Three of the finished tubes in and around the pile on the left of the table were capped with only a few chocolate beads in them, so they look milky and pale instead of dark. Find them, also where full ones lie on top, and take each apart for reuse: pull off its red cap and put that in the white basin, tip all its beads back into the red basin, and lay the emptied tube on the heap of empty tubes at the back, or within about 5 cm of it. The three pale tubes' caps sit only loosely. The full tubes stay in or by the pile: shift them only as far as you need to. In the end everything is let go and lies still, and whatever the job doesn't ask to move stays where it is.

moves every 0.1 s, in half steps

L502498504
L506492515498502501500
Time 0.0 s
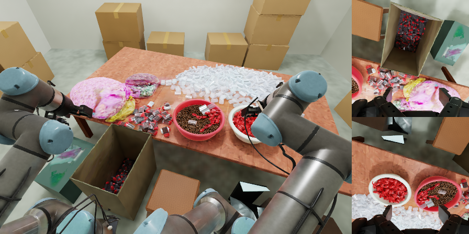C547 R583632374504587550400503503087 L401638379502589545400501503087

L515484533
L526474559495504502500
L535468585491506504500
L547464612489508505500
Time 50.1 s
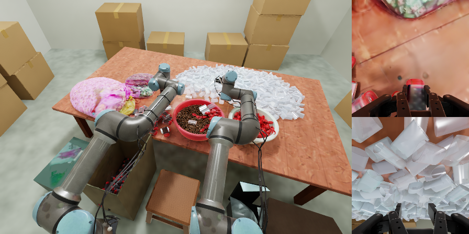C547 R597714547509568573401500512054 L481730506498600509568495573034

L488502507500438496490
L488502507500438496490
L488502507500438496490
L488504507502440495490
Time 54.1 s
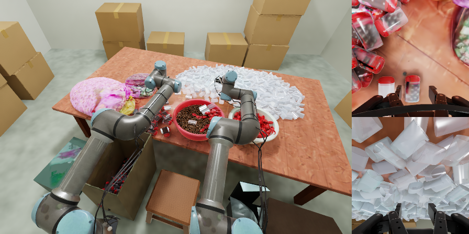C547 R597714547509568573401500512054 L476726509499599512474488596055

L518502472493500499500
L549506422478502499500
L562506394471502498500
L557506405473502499500
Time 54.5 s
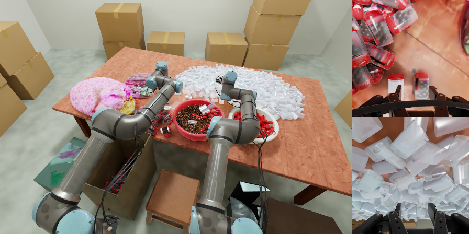C547 R597714547509568573401500512054 L480726503500600506474494596055

L539504430482500499500
L521504458489500500500
L510502478
L503502488
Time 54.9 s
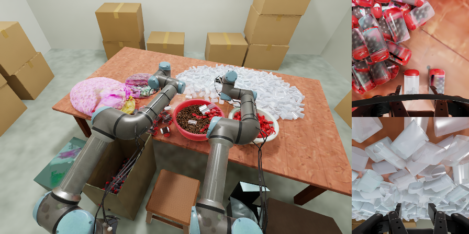C547 R597714547509568573401500512054 L484726497500600501474500597055

L501502493
L500502496
hold
hold
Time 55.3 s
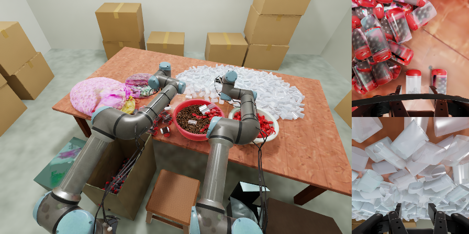C547 R597714547509568573401500512054 L484726496500600500475500597055

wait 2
L501512502
L502524499501502502500
L502536499
L503544497501504502500
L501548497
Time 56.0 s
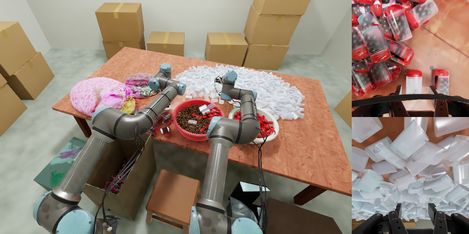C547 R597714547509568573401500512054 L484730495499600500475500597055

L501550497
L501548497
L500544500
L500540500
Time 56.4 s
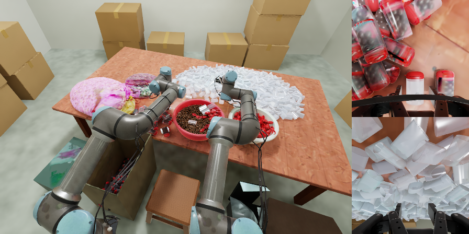C547 R597714547509568573401500512054 L485734495499600500476500597055

L500536500
L500528500498502501461
L499522498498502501461
L499516498498502501461
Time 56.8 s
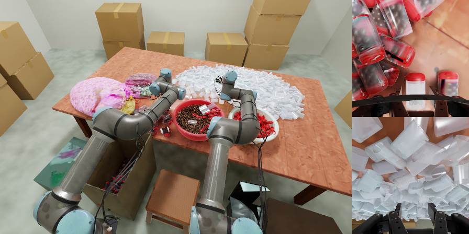C547 R597714547509568573401500512054 L484737495499600500476500597047

L500510500
L500508500500500500477
L500508500500500500482
L500508500500500500482
